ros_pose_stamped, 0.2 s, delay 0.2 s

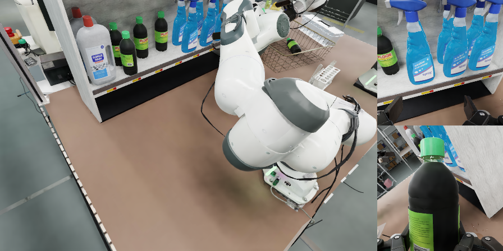R 562 -30 252, 13 89 -43, 80 -35 -48, 66. L 535 412 338, 84 -23 -50, -26 -96 0, 88. Camera -58 1145 768, 47 -47 -75, -63 -77 9
right_pose: {position: {x: 0.5622, y: -0.0304, z: 0.2517}, orientation: {x: -0.768, y: -0.354, z: -0.290, w: 0.449}}
right_gripper: {position: 0.0659}
left_pose: {position: {x: 0.5354, y: 0.4124, z: 0.3380}, orientation: {x: 0.857, y: -0.115, z: 0.497, w: 0.066}}
left_gripper: {position: 0.0884}

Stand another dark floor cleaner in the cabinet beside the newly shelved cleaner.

right_pose: {position: {x: 0.5487, y: 0.0282, z: 0.2667}, orientation: {x: -0.668, y: -0.421, z: -0.369, w: 0.491}}
right_gripper: {position: 0.0265}
left_pose: {position: {x: 0.5191, y: 0.3552, z: 0.3437}, orientation: {x: 0.855, y: -0.145, z: 0.490, w: 0.083}}
